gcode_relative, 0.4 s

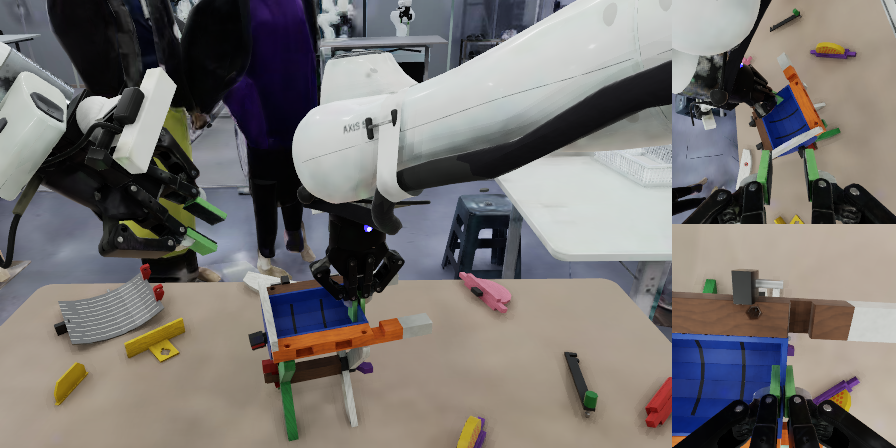R 488 -33 151, 0 2 -100, 31 -95 -2, 5. L 357 119 345, 36 -62 -70, -85 10 -52, 31. Camera -90 -28 567, 90 3 -44, 3 -100 -2

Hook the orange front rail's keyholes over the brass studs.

T1 G91 G1 X-0.2 Y-0.1 Z1.1 A0.0 B0.0 C0.0 S18.4
T2 G91 G1 X0.0 Y0.0 Z0.0 A0.0 B0.0 C0.0 S30.0
